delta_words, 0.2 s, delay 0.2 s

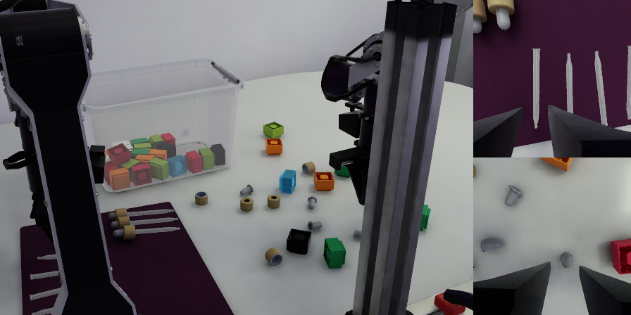R 218 473 787, -1 100 0, 89 1 46, 28. L -259 476 679, -1 100 0, 16 0 -99, 24. Camera 518, 0 46 89, 100 0 0

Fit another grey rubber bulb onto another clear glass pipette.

R right 2 down 27 near 1 tipaway 0 close 1 L down 28 ccw 1 close 1
